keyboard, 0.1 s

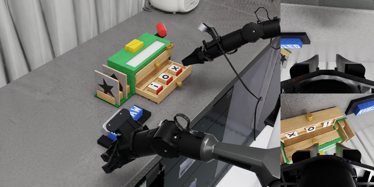R 162 668 996, -83 55 11, -39 -42 -82, 39. L -75 690 611, -61 67 43, -57 0 -82, 40. Camera 806, 0 63 78, 100 0 0

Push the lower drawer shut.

R> d3 f14 s4 i2 e1 x1
